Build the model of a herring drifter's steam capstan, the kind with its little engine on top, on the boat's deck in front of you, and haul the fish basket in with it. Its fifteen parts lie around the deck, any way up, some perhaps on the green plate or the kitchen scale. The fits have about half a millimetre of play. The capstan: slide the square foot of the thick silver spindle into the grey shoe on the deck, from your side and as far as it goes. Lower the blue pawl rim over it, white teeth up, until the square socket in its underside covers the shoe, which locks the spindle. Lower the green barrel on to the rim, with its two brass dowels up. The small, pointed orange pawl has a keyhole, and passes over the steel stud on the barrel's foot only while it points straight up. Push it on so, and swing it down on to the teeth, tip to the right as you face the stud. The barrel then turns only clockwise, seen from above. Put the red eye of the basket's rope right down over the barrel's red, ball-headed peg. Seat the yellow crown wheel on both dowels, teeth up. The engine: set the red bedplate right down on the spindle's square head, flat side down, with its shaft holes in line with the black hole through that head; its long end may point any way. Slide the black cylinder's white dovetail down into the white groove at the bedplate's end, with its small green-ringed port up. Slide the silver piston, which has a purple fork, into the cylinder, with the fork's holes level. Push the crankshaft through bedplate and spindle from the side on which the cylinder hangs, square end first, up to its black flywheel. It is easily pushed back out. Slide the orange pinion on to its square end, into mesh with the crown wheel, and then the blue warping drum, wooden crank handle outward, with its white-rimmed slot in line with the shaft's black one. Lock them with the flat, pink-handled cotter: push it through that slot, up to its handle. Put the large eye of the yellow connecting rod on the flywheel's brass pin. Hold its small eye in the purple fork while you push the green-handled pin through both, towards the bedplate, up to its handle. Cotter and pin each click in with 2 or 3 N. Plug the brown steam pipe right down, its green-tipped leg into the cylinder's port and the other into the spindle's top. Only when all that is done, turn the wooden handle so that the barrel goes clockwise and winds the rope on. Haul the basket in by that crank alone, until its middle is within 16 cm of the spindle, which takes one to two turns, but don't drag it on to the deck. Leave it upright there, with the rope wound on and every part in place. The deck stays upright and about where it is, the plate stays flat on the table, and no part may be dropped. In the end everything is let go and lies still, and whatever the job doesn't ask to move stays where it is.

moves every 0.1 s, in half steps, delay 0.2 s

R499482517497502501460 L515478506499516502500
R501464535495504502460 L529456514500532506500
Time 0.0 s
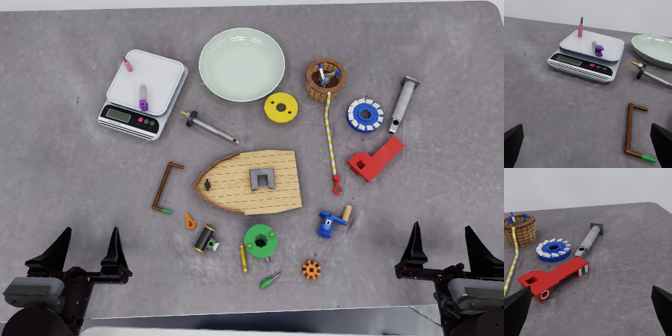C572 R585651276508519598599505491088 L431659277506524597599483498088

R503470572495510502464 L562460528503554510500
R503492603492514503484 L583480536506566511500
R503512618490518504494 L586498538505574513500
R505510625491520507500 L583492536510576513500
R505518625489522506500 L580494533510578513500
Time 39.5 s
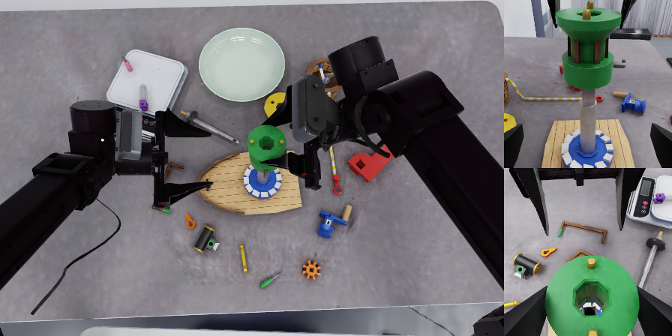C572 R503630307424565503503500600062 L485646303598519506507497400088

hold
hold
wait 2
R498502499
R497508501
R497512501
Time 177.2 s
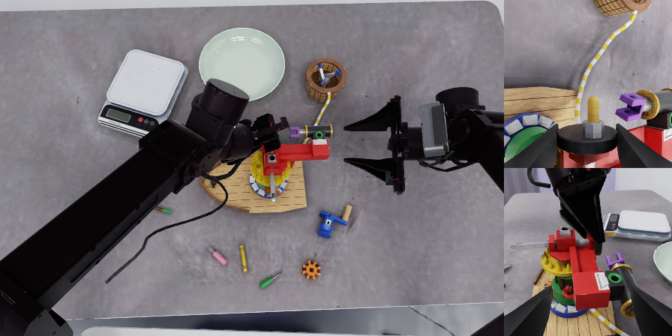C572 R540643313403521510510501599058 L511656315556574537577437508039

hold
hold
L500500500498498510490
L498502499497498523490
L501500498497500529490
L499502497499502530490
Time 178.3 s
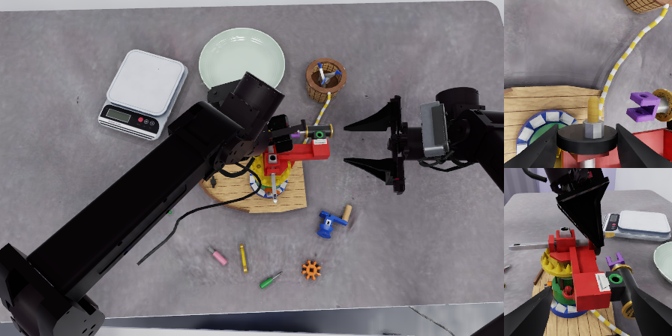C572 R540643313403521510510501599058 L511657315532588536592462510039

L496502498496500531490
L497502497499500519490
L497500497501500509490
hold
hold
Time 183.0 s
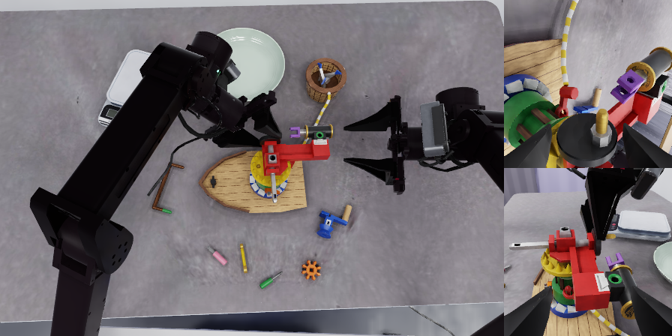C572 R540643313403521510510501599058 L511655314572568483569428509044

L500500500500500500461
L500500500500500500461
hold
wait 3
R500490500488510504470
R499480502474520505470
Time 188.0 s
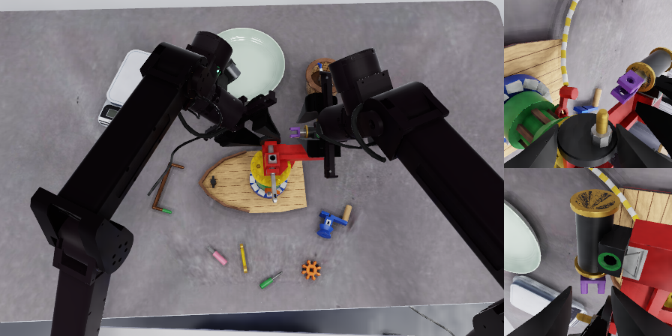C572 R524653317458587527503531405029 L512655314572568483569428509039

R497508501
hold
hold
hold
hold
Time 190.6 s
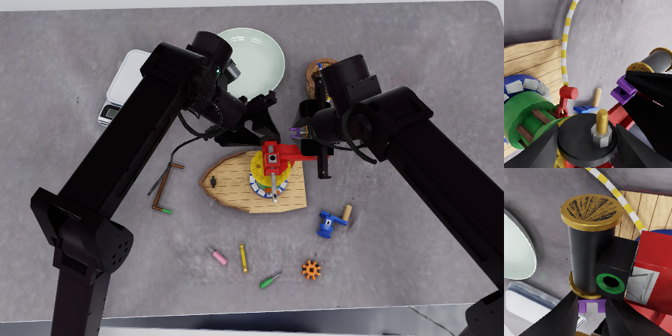C572 R522657318458587527502530405019 L512655314572568483569428509039

R504504495472498499490
R504504495472498499490
R502504494470498499490
R503504493471498497490
R505504493473498498490
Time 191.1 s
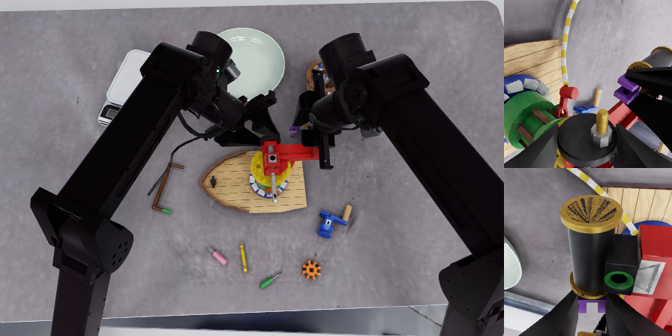C572 R522656318458590508503510401019 L511655314572568483569428509039

R505504493483498499490
R503504493491498501490
R502502496
R499502497
R500504496
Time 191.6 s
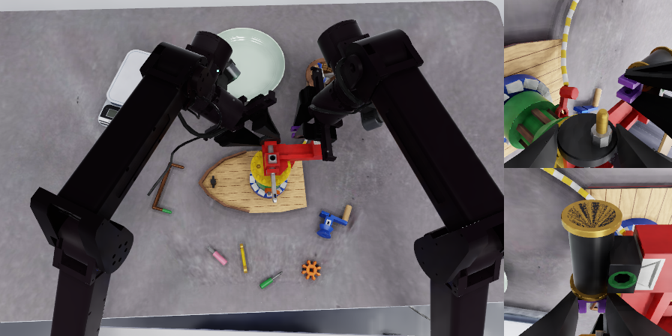C572 R523656317459591496504497400019 L511655314572568483569428509039

R500504496
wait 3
R501502498498500499514
R500500500498500499513
R500500500500500500510
hold
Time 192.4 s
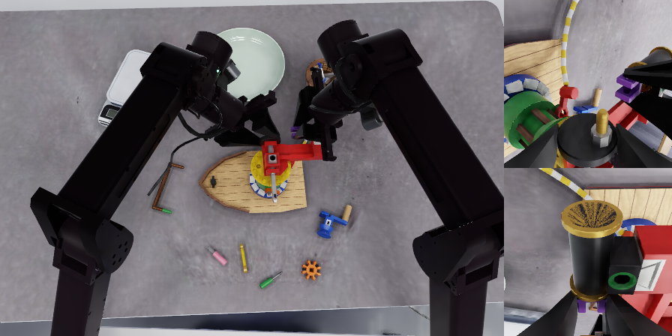C572 R523656317459591495504497400020 L511655314572568483569428509039

hold
R499496502
R499496502
hold
hold
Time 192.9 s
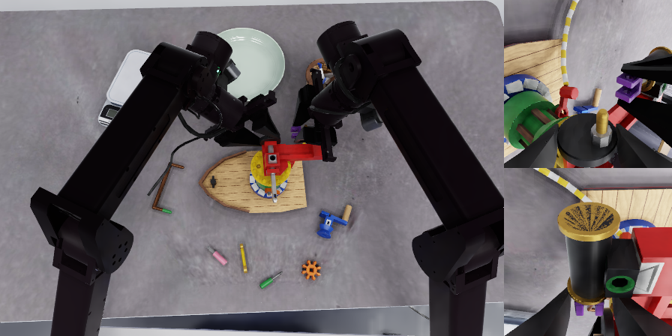C572 R523657317459591494504496400030 L511655314572568483569428509039

hold
R509480499
R519460501
R515468500
R509496495
R500510494494500498500
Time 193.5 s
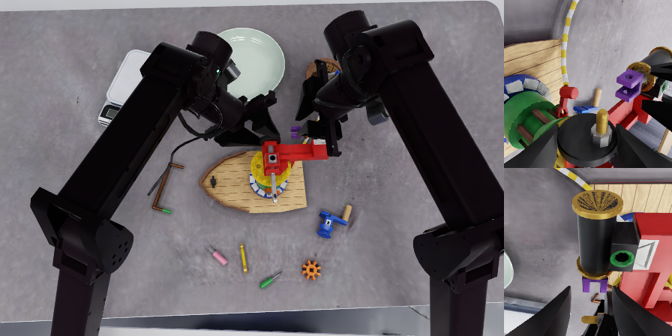C572 R525651318458591497504499400030 L511655314572568483569428509039

R500508496
R499504497
R499504497
R499504497
R499504497
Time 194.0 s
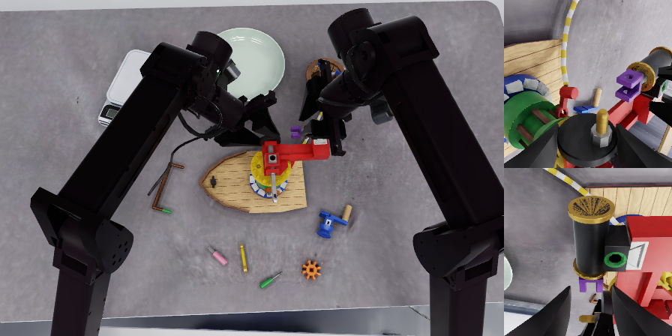C572 R525651318458591496504497400030 L511655314572568483569428509039

hold
hold
R501484470500500500526
R503468441500498500526
R507472419507472499514
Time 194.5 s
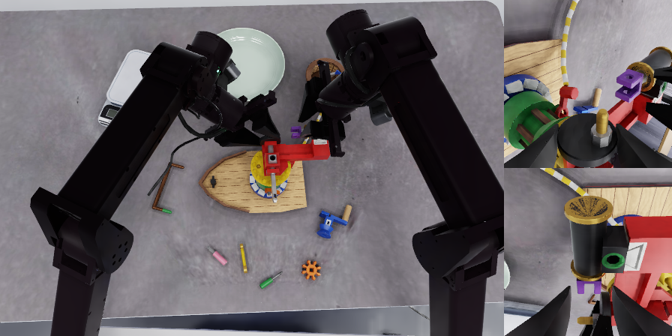C572 R525652316459591494504496400036 L511655314572568483569428509039

R516490409512446496500
R520512415513430495500
R520516426516424493500
R518516434516422493500
R517516438516420493500
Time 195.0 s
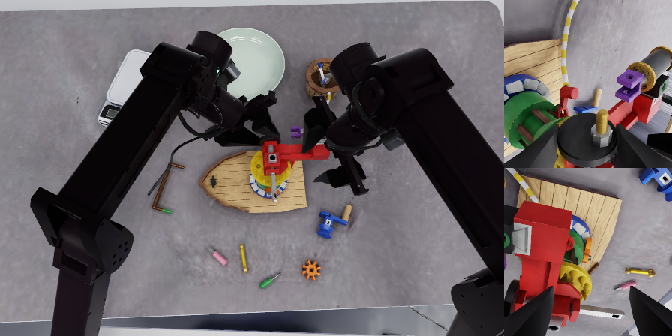C572 R528649298463592486530498405055 L511655314572568483569428509039

R516516440513420495500
R516516440513420495500
R516518440513422495500
R515518441513422495500
R512522444515422495500
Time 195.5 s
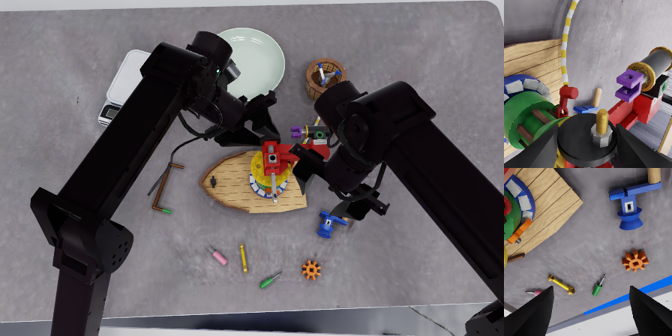C572 R533654283481595476583503444055 L511655314572568483569428509039

R510524444515420495500
R507530440514424497500
R505534440514426497500
R495544448512442498500
R485554457511458500500
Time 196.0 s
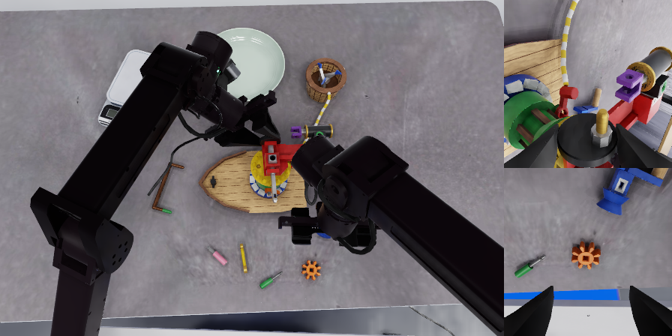C572 R535660270499597477600500496056 L511655314572568483569428509039

R482556482507478503500
R482552501506490502500
R489530511505498504500
R493512506
R496498505
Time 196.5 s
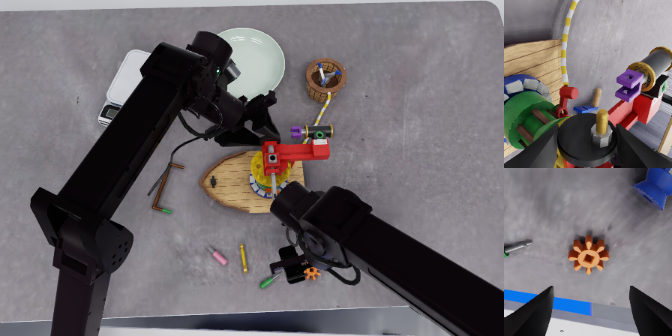C572 R532673262506598482597498525056 L511655314572568483569428509039

R498498504
R498498504
R498496504
hold
hold
hold
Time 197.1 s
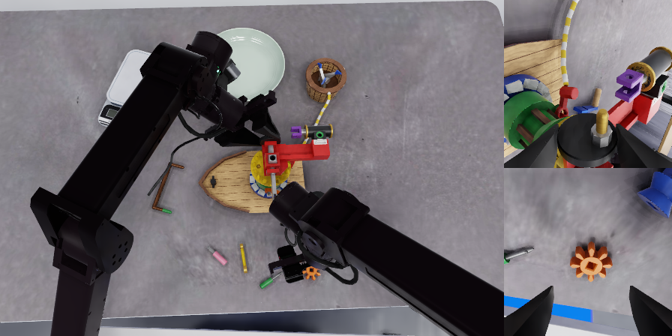C572 R532673262506598483597499525056 L511655314572568483569428509039

hold
R501518498
R502534496
R502550494
R500556496
R498546495
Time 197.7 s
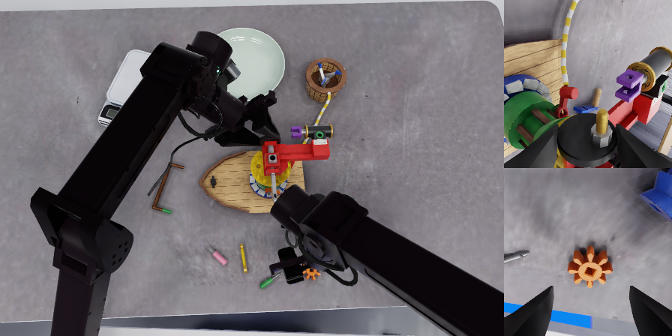C572 R532676262505598483597499525056 L511655314572568483569428509039

R497534497
R496518498
R498508499
hold
hold
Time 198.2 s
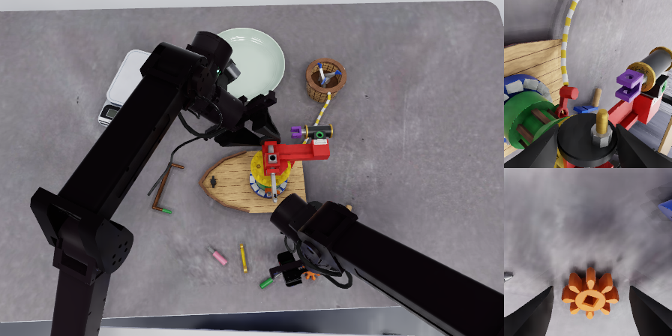C572 R532685261505599484597499526056 L511655314572568483569428509039

hold
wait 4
R500500500501500498460
R500500500501500498460
R500500500501500498460
R499500502500500500462
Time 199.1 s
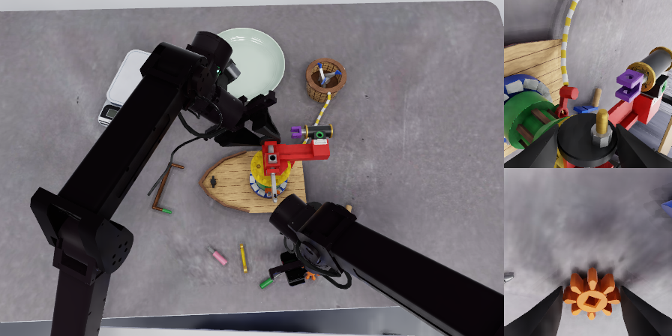C572 R532686261505598484597499525041 L511655314572568483569428509039

R499500502500500500462
R500500500500500500462
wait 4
R499478502506500500490
R499454502513500501490
R494436510533502503490
R489432517549504503490
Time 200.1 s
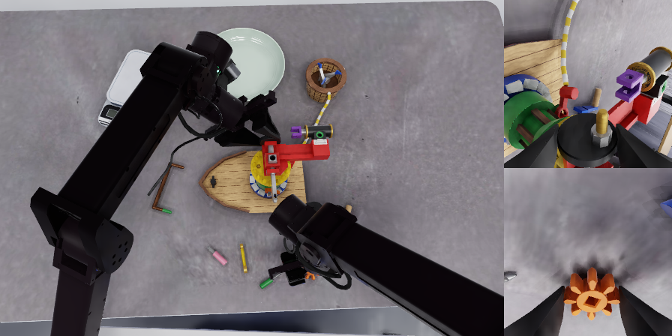C572 R532683261505599486597499526039 L511655314572568483569428509039

R479438526565506505490
R470444535573506506490
R466446540579508509490
R467446545581508509490
R466444546582510510490
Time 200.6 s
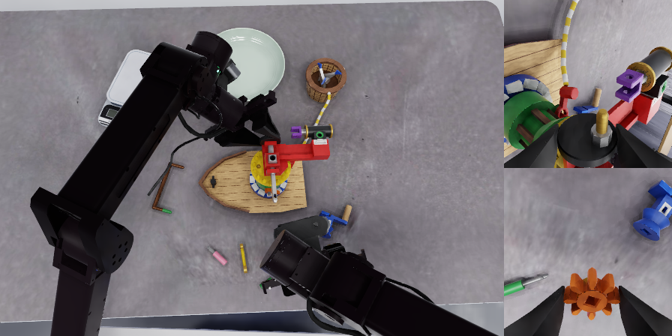C572 R527668265501595530597492523039 L511655314572568483569428509039

R465442548582510512490
R464442550582508512490
R464440550579508513490
R466448551571506512490
R468454552563506511490
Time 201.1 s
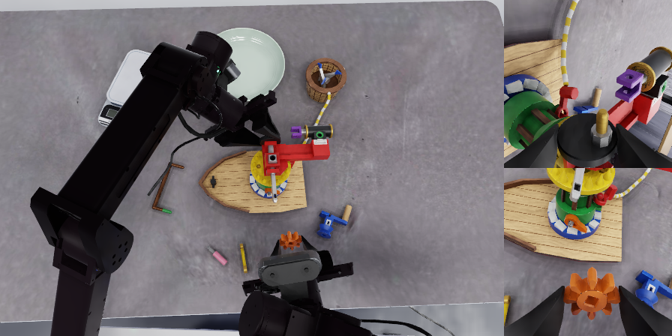C572 R520657273498565576598486514039 L511655314572568483569428509039

R477474551551504508490
R486490550543504507490
R493492534526502506490
R497484514513502505490
R498484504505502504490
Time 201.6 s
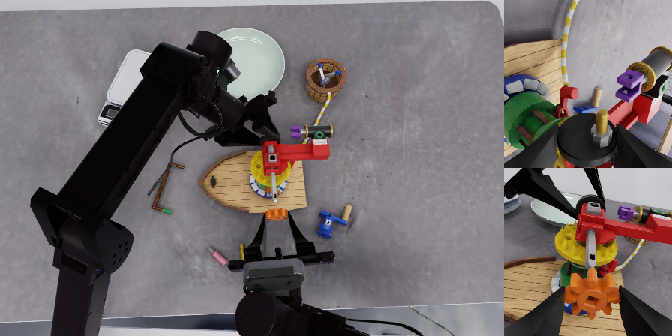C572 R514652283498524597599486505039 L511655314572568483569428509039

R501492503
R499494502
R502494501
R502494501
hold
hold
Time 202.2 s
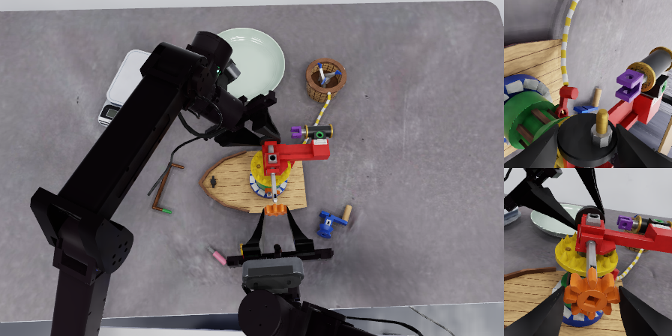C572 R513650284498521598599487504039 L511655314572568483569428509039

hold
R501500503
R501500503496500500490
R500502504
R500504506
R499504508
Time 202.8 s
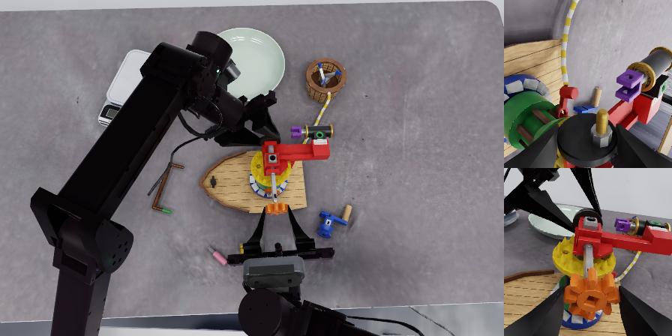C572 R514650285499521598599488504039 L511655314572568483569428509039

R497504507
R496504509
R496502509
R498502510
R498502510
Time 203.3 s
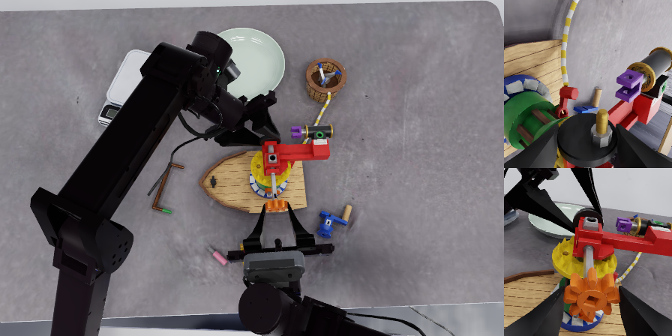C572 R514650286498522598599488504039 L511655314572568484569428509039

R499500508
R500500504
hold
hold
R500500515
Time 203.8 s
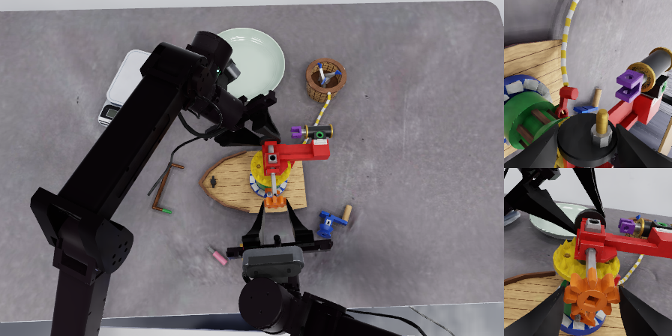C572 R513650288498522597599488505039 L511655314572568484569428509039

R499500530
R496500535
R496500537499500502490
R496498526 L505500489
R497496518 L506502481494504500490
R497496512500500506490 L507502477494504500490
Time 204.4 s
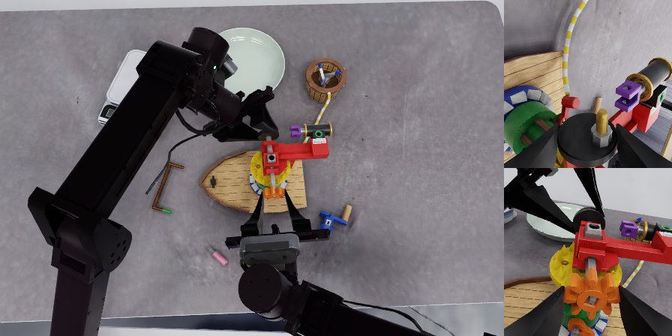C572 R513651292499523597599485504039 L511655317572568488569428508039

R497496512500500506490 L508502475492504499490
R497496512500500506490 L508504475491506501490
R497496512500500506490 L508502475491506501490
R498496510500500506490 L506502474491506501490
R498496510500500506490 L506502474491506501490
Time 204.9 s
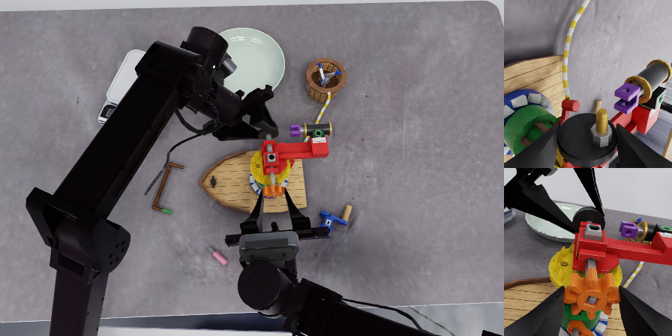C572 R513651293499523597599485504039 L511655317573568489569428507040

R498496510500500506490 L508502475492506499490
R498496510500500506490 L508502475492506499490
R500496511500500506490 L508502475492506499490
R498496510500500506490 L508502475492506499490
R498496510500500506490 L508502475491506501490
R500496506500500506490 L508502475491506501490
R500496500500498506490 L506502474492506499490
R500496496500498506490 L506502474492506499490
R499494493 L507502477494504500490
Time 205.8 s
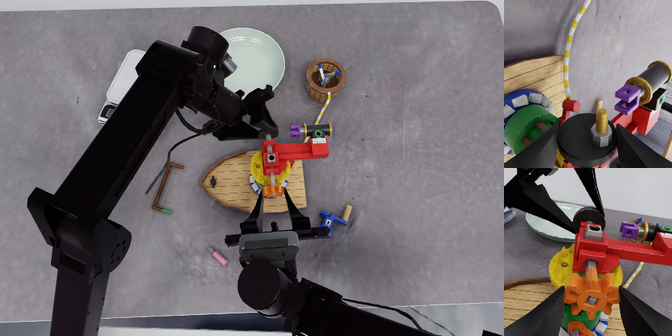C572 R513651293499523597599485505039 L511655317572568488569428508040

R500496496 L506500481496504500490
L505500487
R500498504 L505500489
R500498504 L504500491
R500496504 L504500491
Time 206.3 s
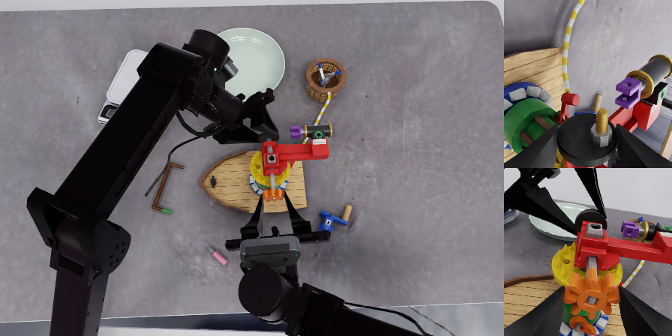C572 R513651291498523597599486506039 L511655315572568486569428508040

R500498504 L504500491
R500498504 L504500491
R500498504 L504500491
R500498504 L504500491
R500498504 L504500491
R500498504 L504500491
R500498504 L505500489
R500498504 L504500491
R500498504503502503490 L504500491
R498498504505504504490 L504500491
R500496506 L504500491
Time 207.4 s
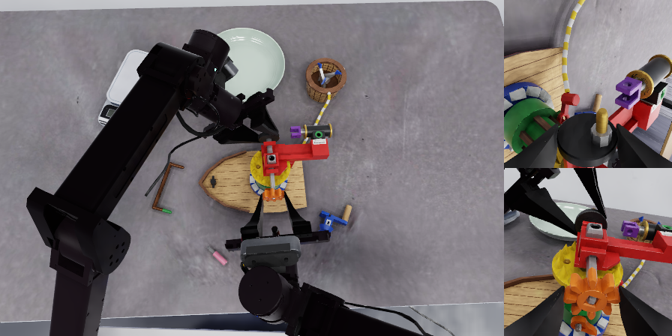C572 R513651291498523597599487505039 L511655315572568486569428508040

R501496509 L505500489
R501498509 L505500489
R500496511 L505500489
R499496513 L505500489
R498496514 L505500489
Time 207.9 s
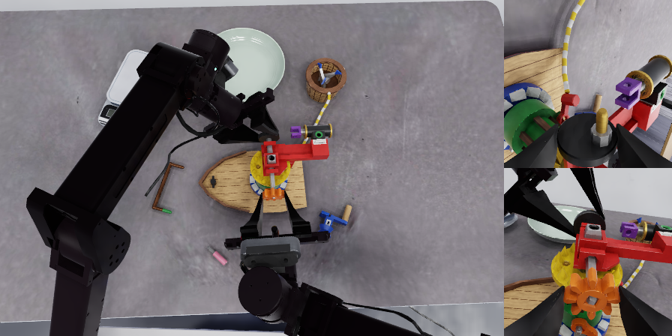C572 R513651291499522598599488504039 L511655316572568487569428508040

R498496514 L503500488
R500496515 L503500486494502500490
R500496515 L504500484494502500490
R499496517 L505500483492502499490
R499496517 L503500482491502501490
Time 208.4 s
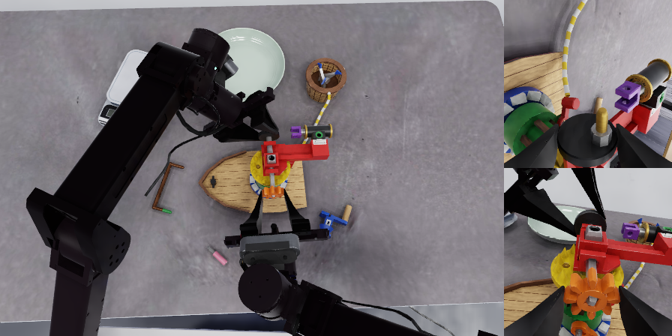C572 R512651292499522598599488504039 L511655316572568488569428507039

R499496517 L504500480489504500490
R499496517 L505502476489504500490
R499496517 L506502474488504497490
R499494517 L504502474488504497490
R501494518 L505500472487504499490
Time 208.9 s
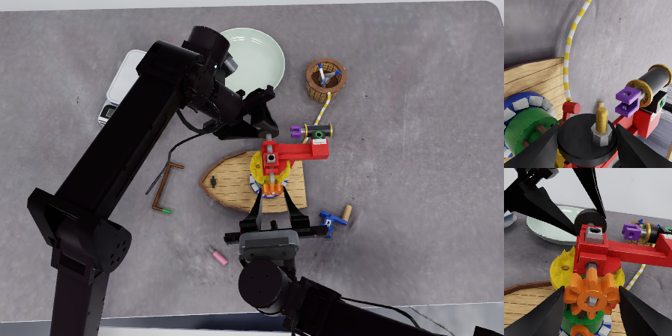C572 R512651294499522598599488504039 L511655318572569490569428506039

R502496516 L505500472487504499490
R502496516 L503500471487504499490
R501494513 L504500469486504498490
R501494513 L504502469486504498490
R503496514 L506500470486504498490
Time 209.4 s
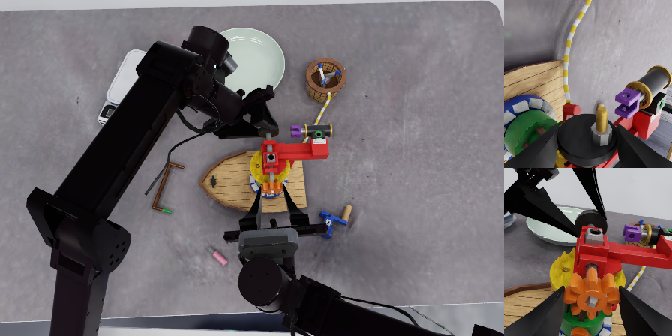C572 R512651294499522598599487504039 L511655318572569490569428505039

R503496514 L506500470486504498490
R501496513 L506500470486504498490
R502496512 L506500470486504498490
R502496512 L506500470486504498490
R503496510 L506500470487504499490
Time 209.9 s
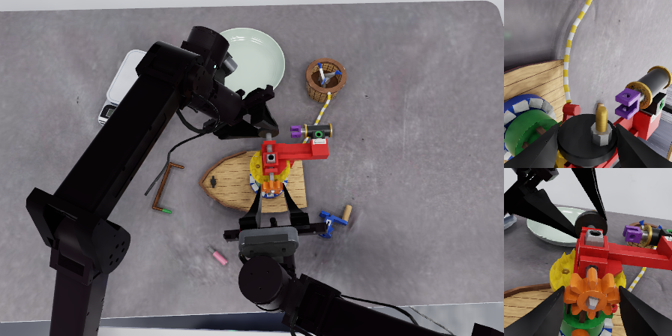C572 R512651295499522598599488504039 L511655318572569490569428506039

R503496510 L506500470487504499490
R501496509 L505500472487504499490
L500500489494502500490
hold
hold
hold
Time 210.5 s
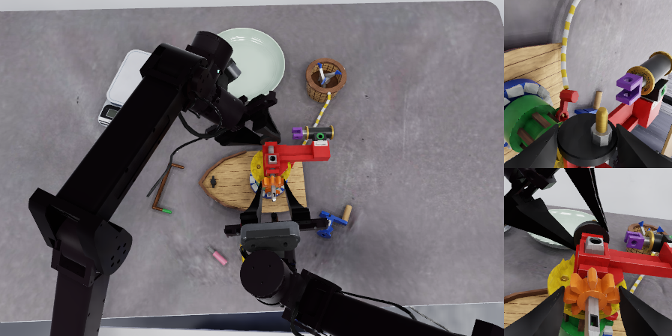C572 R512650297499522598599489504039 L512655314572568485569428507039

R500500500497502497490
R498500504495504496490
R500500506496504498490
R499500508
R500500511
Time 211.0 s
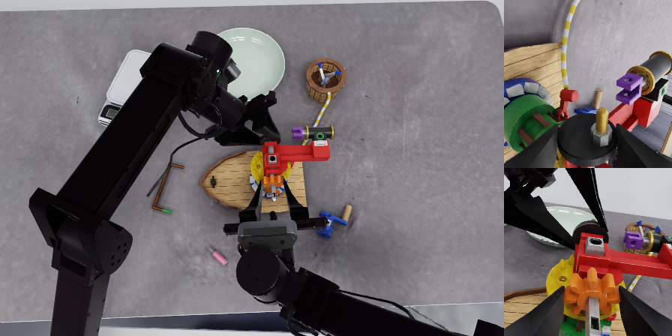C572 R512650297501523597599487502039 L512655314572568485569428507039

R498500510
R499500508
R498500510
R497500507
R498500506 L501498503
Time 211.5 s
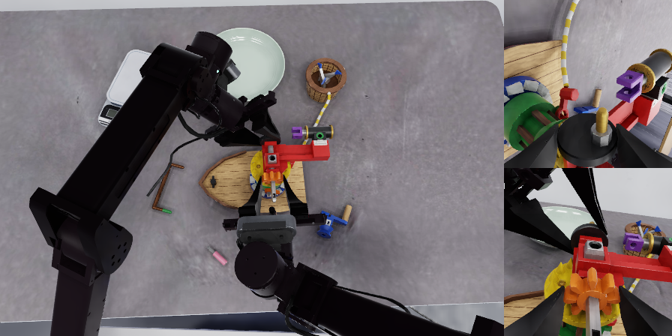C572 R512650299502523597599487501039 L511655314572567484569428508039

R498500504 L503498503
R498500504 L503498503
R498500504
R498500504
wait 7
R500500506498498499490
R499500508499496497490
R499500508
R500500506
R500500504
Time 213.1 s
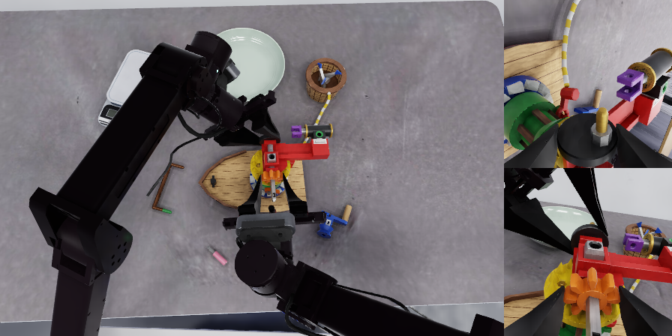C572 R512650299501523597599486502039 L511655314572568484569428508039

R500498504
R500500504
R500500504
R498500504
R498500504
R500498504
R500498504
R498500504
R500500504
R500500504
R500500506500498500490
R500500506499498497490
R500500506
R500500506
R500500506
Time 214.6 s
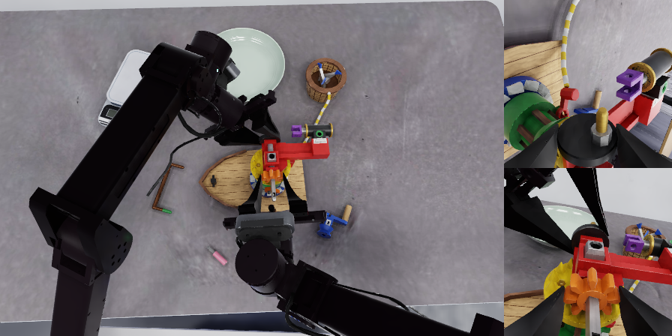C572 R512650300501523597599484503039 L511655314572568484569428508039

R500500506
R500500506
R500500506
R500500506
R500500506
R500500506
R500500506
R500500506
R500500506
R500500506
R500500506499498502514
R500500506499498502509
R500500506499498502506
R497506492 L497500503
R495508491 L497500503
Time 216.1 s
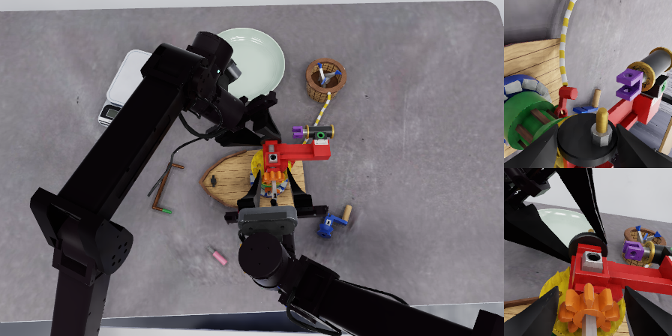C572 R513649302501523597599486502048 L512655314572567484569428508040

R498506495 L497500503
R502504496
R501504498
hold
hold
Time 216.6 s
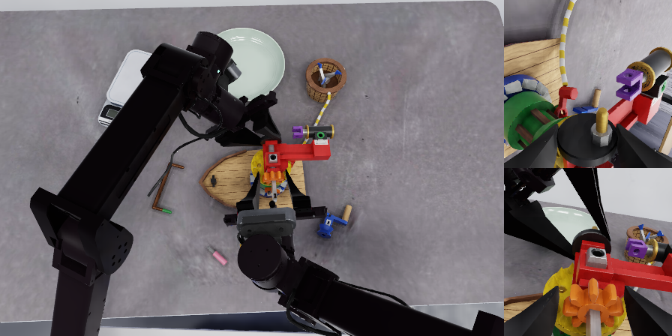C572 R512650301500524597599485503048 L512655314572567484569428508040

hold
R501496477
R501490455
R503490467
R506496490
R508500501
R506500500
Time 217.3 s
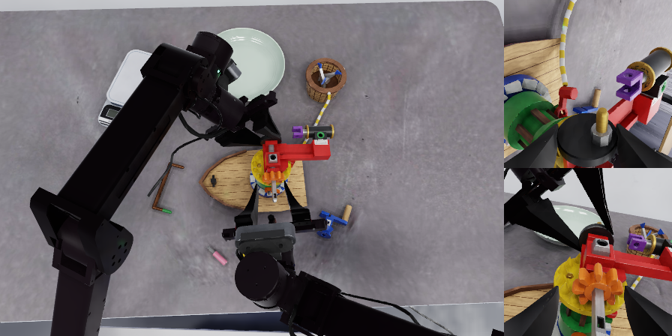C572 R511649295498524597599484505048 L512655314572567484569428508040

R506500500
R506500502
hold
hold
R502488479498486488485
